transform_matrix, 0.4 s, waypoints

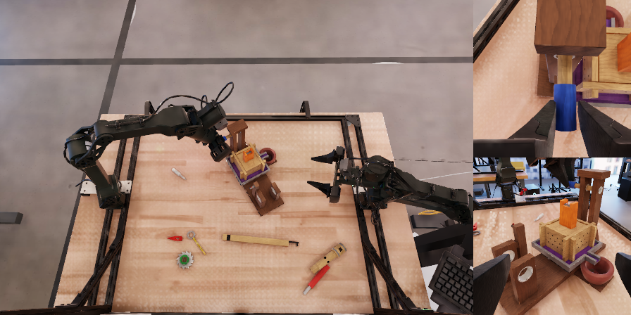R 59 -232 180, 24 95 -20, 97 -24 0, 78. L 176 75 175, 26 -41 -88, -86 -52 -1, 16. Camera -298 5 1043, 43 1 -90, 1 -100 -1
right matrix: 0.051 0.970 0.239 0.059 0.198 -0.245 0.949 -0.232 0.979 -0.001 -0.204 0.180; gripper: 0.078
left matrix: 0.447 -0.855 0.261 0.176 -0.753 -0.518 -0.407 0.075 0.483 -0.015 -0.875 0.175; gripper: 0.016

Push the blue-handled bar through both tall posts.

right matrix: 0.050 0.970 0.239 0.059 0.199 -0.245 0.949 -0.232 0.979 0.000 -0.205 0.181; gripper: 0.079
left matrix: 0.410 -0.873 0.264 0.178 -0.791 -0.484 -0.375 0.074 0.455 -0.055 -0.889 0.175; gripper: 0.000
